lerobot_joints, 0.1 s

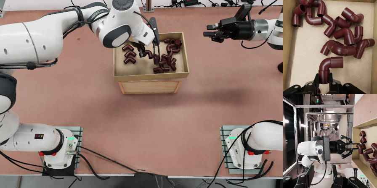R joints 0 -13 1 -142 92 90 -40, 427 -239 442, 1 100 2, 0 2 -100, 40. L joints -1 14 -49 -109 10 129 27, 428 38 287, 9 -18 -98, -99 -16 -6, 22. Camera -55 34 1047, 32 2 -95, -1 -100 -2
{"right_j1.pos": 0.1, "right_j2.pos": -12.7, "right_j3.pos": 1.5, "right_j4.pos": -142.1, "right_j5.pos": 92.0, "right_j6.pos": 90.2, "right_j7.pos": -40.4, "right_grip.pos": 45, "left_j1.pos": -0.9, "left_j2.pos": 13.9, "left_j3.pos": -49.3, "left_j4.pos": -108.8, "left_j5.pos": 9.7, "left_j6.pos": 129.1, "left_j7.pos": 26.7, "left_grip.pos": 25}

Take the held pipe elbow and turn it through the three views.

{"right_j1.pos": 5.1, "right_j2.pos": -9.8, "right_j3.pos": 6.8, "right_j4.pos": -140.8, "right_j5.pos": 98.9, "right_j6.pos": 97.3, "right_j7.pos": -42.7, "right_grip.pos": 45, "left_j1.pos": -1.9, "left_j2.pos": 8.7, "left_j3.pos": -49.0, "left_j4.pos": -99.6, "left_j5.pos": 7.1, "left_j6.pos": 115.3, "left_j7.pos": 6.5, "left_grip.pos": 0}
